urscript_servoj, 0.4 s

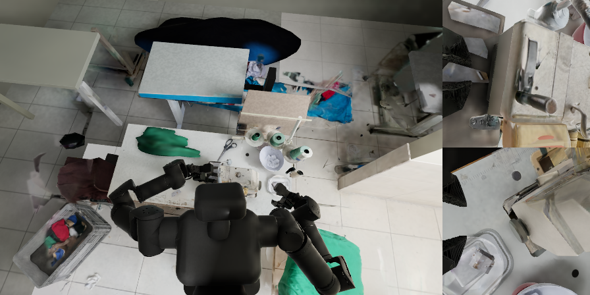R joints 54 -35 -15 -134 13 41 48, 171 -331 136, 22 27 -94, 77 -64 0, 42. L joints -30 47 -68 -113 11 40 -35, 304 38 120, 1 -54 -84, -100 -3 0, 24. Camera 16 -14 1451, 34 0 -94, -2 -100 -1
servoj([0.9366, -0.6112, -0.2669, -2.3398, 0.2355, 0.7128, 0.8428]) # right
rq_move(141) # right
servoj([-0.5211, 0.8182, -1.1816, -1.9723, 0.1959, 0.7053, -0.6119]) # left
rq_move(191) # left

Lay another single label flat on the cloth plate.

rq_move(139) # right
servoj([-0.5209, 0.8211, -1.1803, -1.9703, 0.1955, 0.6992, -0.6124]) # left
rq_move(154) # left
